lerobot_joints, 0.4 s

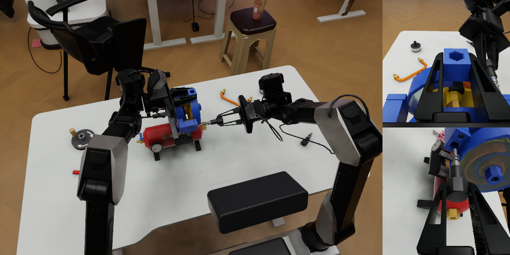R joints 10 112 -66 -8 65 -66, 368 -110 175, 14 97 -22, 87 -2 50, 22. L joints -22 136 -109 -21 -67 6, 440 -33 242, -1 -100 0, -100 1 0, 24. Camera -51 109 805, 55 -16 -82, -27 -96 0
{"right_j1.pos": 10.4, "right_j2.pos": 112.2, "right_j3.pos": -65.7, "right_j4.pos": -8.1, "right_j5.pos": 65.3, "right_j6.pos": -66.4, "right_grip.pos": 23, "left_j1.pos": -22.3, "left_j2.pos": 135.9, "left_j3.pos": -109.5, "left_j4.pos": -20.8, "left_j5.pos": -67.2, "left_j6.pos": 5.7, "left_grip.pos": 26}

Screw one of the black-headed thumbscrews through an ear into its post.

{"right_j1.pos": 11.9, "right_j2.pos": 112.6, "right_j3.pos": -65.9, "right_j4.pos": -9.9, "right_j5.pos": 64.1, "right_j6.pos": -64.1, "right_grip.pos": 0, "left_j1.pos": -22.3, "left_j2.pos": 135.9, "left_j3.pos": -109.5, "left_j4.pos": -20.8, "left_j5.pos": -67.2, "left_j6.pos": 5.7, "left_grip.pos": 0}
